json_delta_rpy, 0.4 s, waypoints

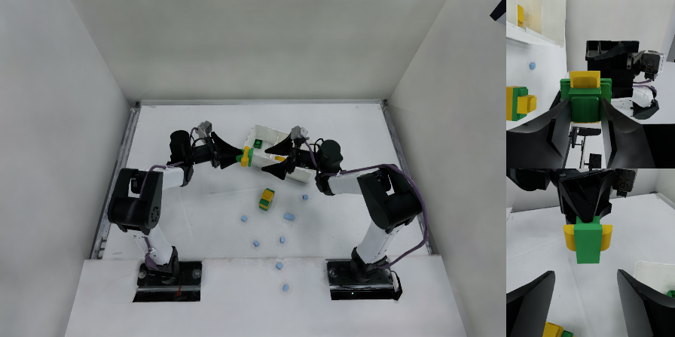R 325 -12 191, 18 98 8, 98 -17 -4, 67. L 348 85 185, 34 -94 -10, 5 -9 100, 31. Camera -179 38 963, 52 0 -86, -1 -100 0

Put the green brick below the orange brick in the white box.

{"right": {"position": {"x": 18.6, "y": 39.7, "z": 4.9}, "rotation": {"roll": 0.9, "pitch": 0.7, "yaw": -0.6}, "grip": 0.72}, "left": {"position": {"x": 0.1, "y": 0.0, "z": 3.5}, "rotation": {"roll": -0.2, "pitch": -1.2, "yaw": 0.0}, "grip": 0.00}}
